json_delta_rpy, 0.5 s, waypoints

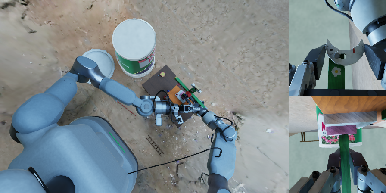R 541 -45 328, -2 96 -27, -100 -2 0, 12. L 527 -153 435, 75 -67 -2, -2 2 -100, 55. Camera 274 3 1205, 9 11 -99, 77 -64 0

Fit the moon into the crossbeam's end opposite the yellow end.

{"right": {"position": {"x": -0.1, "y": 0.1, "z": 0.0}, "rotation": {"roll": 0.0, "pitch": 0.0, "yaw": -0.1}, "grip": 0.52}, "left": {"position": {"x": 0.3, "y": -0.5, "z": 1.5}, "rotation": {"roll": -0.2, "pitch": 0.0, "yaw": 0.0}, "grip": 0.77}}
